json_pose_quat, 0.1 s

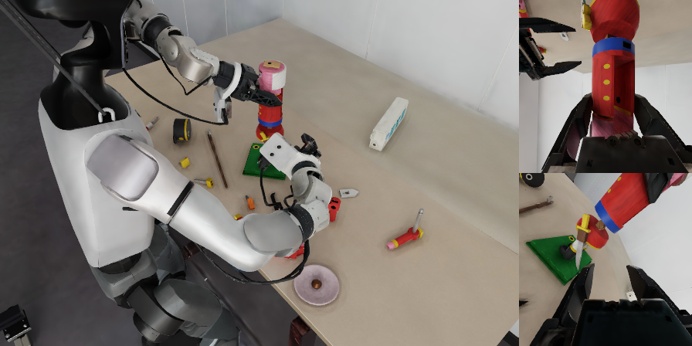R 354 -58 101, 49 85 -20, 63 -19 75, 49. L 348 19 186, 81 -29 -51, 34 94 1, 52. Camera -66 -547 624, 40 61 -69, 83 -56 0
{"right": {"position": [0.354, -0.058, 0.101], "rotation": [0.053, -0.446, -0.635, -0.629], "gripper": 0.049}, "left": {"position": [0.348, 0.019, 0.186], "rotation": [0.488, 0.152, 0.856, -0.083], "gripper": 0.052}}

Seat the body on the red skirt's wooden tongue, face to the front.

{"right": {"rotation": [0.052, -0.446, -0.635, -0.629], "gripper": 0.050}, "left": {"position": [0.347, 0.018, 0.185], "rotation": [0.489, 0.148, 0.856, -0.084], "gripper": 0.038}}
